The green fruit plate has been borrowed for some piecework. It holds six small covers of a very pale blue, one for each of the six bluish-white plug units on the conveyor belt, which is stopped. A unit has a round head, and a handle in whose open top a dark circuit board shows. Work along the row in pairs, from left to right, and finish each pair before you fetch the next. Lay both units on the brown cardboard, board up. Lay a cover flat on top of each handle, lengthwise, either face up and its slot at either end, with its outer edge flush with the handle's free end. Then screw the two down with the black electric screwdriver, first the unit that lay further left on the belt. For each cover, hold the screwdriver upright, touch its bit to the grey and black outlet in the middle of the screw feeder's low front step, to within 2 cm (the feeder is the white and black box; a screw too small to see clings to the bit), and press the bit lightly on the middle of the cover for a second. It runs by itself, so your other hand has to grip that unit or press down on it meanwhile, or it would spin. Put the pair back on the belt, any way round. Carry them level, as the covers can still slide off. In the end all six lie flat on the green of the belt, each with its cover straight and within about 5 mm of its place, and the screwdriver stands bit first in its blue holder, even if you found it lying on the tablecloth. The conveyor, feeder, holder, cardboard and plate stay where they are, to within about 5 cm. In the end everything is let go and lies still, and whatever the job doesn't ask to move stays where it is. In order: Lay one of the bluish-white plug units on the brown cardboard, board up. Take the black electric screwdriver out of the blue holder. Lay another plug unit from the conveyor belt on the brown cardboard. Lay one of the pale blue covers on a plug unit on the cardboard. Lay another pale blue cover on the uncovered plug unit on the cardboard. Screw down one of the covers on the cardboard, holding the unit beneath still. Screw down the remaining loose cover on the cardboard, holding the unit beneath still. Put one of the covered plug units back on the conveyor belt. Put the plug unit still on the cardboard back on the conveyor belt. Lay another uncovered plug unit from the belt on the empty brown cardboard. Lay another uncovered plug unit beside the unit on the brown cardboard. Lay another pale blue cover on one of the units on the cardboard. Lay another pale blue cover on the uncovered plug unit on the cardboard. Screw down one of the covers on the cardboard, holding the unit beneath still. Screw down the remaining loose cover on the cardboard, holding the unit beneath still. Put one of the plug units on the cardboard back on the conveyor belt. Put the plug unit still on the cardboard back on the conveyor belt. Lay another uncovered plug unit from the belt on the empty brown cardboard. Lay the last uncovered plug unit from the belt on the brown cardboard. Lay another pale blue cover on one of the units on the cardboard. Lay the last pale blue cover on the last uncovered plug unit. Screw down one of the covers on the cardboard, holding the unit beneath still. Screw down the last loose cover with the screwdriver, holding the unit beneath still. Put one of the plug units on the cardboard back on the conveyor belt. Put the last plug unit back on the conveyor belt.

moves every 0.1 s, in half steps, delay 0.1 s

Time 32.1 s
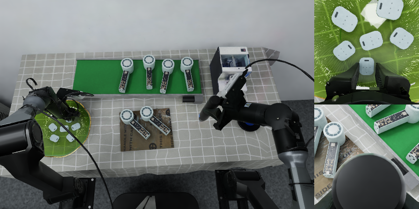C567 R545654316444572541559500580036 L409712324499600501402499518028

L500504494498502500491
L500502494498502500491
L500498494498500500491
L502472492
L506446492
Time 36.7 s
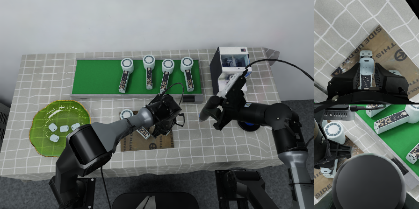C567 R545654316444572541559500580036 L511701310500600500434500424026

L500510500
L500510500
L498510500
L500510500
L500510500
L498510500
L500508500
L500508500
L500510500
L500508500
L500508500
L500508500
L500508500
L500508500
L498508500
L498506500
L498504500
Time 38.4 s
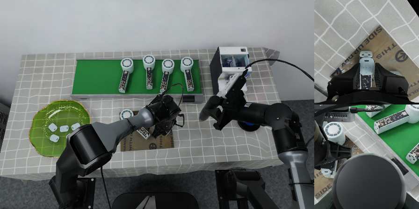C567 R545654316444572541559500580036 L511702310500600500434500424026

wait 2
L500502500
L500504502
L500504502
hold
L500502502500500500517
L500500502500500500517
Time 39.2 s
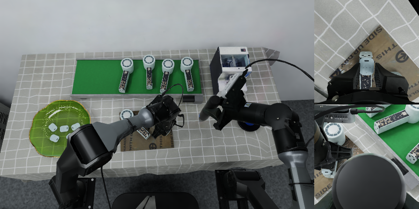C567 R545654316444572541559500580036 L511703310500600500434500424029

L500500502500500500510
hold
L496474502
L492450502
L452436504502508500500
L412428504502516500500
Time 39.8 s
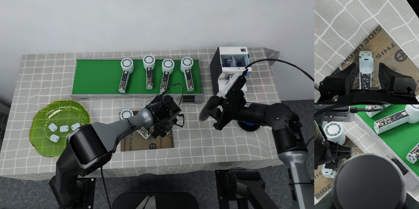C567 R545654316444572541559500580036 L511700310500600500434500425041

L372446504500522502500
L350468503500524504500
L342484503498522504500
L346492503500520502500
L350496505502514500500
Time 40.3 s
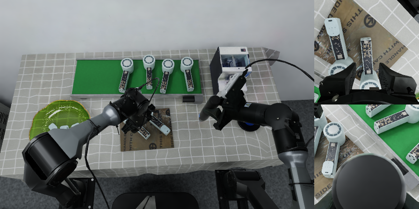C567 R545654316444572541559500580036 L483692310498600499425498434041

L352498507502510498500
L352502507
L352506507502502498500
L354508505502496498500
L354510505502492498500
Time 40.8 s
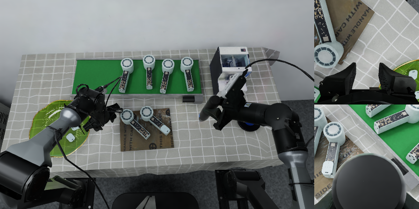C567 R545654316444572541559500580036 L451693312498600498423497436041

L354510505502490498500
L354510505504488498500
L356514503504490498500
L356518503502490500500
L360526503502494500500
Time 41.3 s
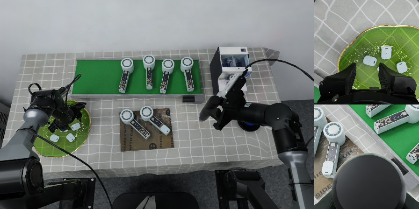C567 R545654316444572541559500580036 L419695312499600499430498429041

L363530508502496500500
L385522513
L407516514
L445506513
L475500513
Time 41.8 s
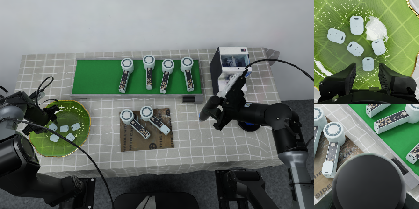C567 R545654316444572541559500580036 L395701311499600497432497427041

L491496512
L495494512
L497494512
L497494512
L498496510
L498496510
L498494510
L498494510
L498496510
L498496510
L498494510
L498494510
L498496510
L498496510
L498494510
L498494510
L498496510
L498494510
L498494510
L498496510
L498496510
L498494510
L498494510
L497512514
L499528516
L499538516
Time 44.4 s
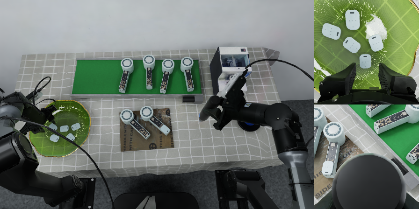C567 R545654316444572541559500580036 L393703312499600498431498427041

L502544510
L502538504
L504532504
L504526504
L504524504
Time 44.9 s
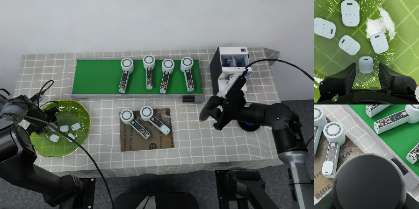C567 R545654316444572541559500580036 L392710313499600499432498427041

L504516504
L504508504
L506506502502500498475
L506504502502500498475
L504502500500500498488
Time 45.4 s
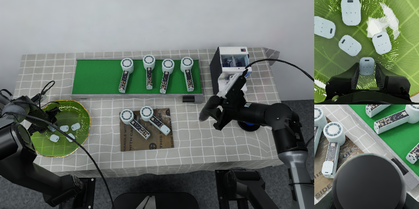C567 R545654316444572541559500580036 L392712314499600500432499427028

L504502498500500498491
L504498498500500498491
L504496498500500498491
L514472497
L524448495
L570434491500498498490
L611434489498496498490
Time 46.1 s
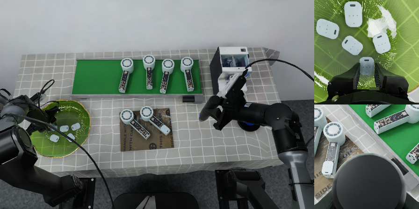C567 R545654316444572541559500580036 L394707314498600501431499427026

L643442487498498496490
L653448477
L659460476496504498490
L659470474496506498490
L661478474498508498490
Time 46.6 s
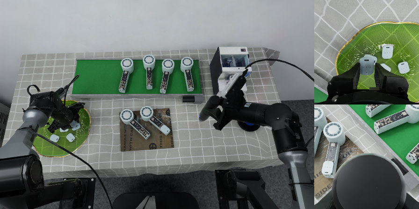C567 R545654316444572541559500580036 L424696313499600501429500429026

L659482474498508498490
L657482475
L657478479498502498490
L659482483500496498490
L659488483498494500490
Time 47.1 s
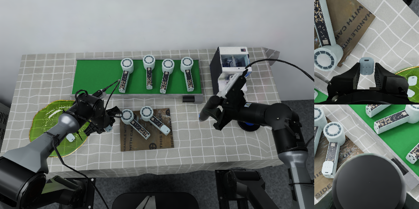C567 R545654316444572541559500580036 L458693309501600501425501434026

L651508483498488500490
L639526485498484500490
L609530489498484500490
L584526494500486500490
L550512500502492498490
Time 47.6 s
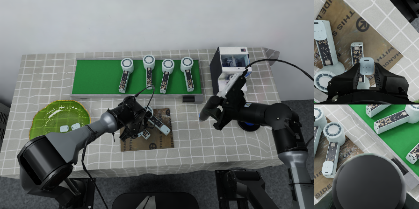C567 R545654316444572541559500580036 L486698305499600499429498429026

L526502503
L512496505
L510494506
L510494506
L506496504
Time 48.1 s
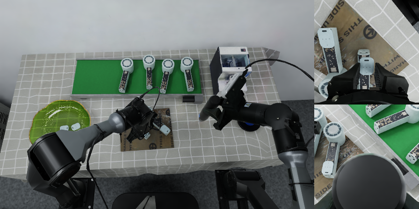C567 R545654316444572541559500580036 L490699305499600499431499427026

L504498502
L504498502
L504498502
L504498502
L504498502
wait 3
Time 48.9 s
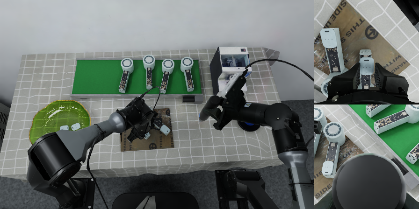C567 R545654316444572541559500580036 L490699305500600500431500427026

hold
L500510502
L500518504
L500522504
L498522502
L494518498
L490512496
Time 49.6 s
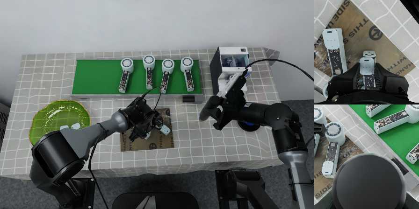C567 R545654316444572541559500580036 L492701307501600501431501427026

L490508494
L490508494
L490508494
L490508494
L490508494
L488508493
L492504496
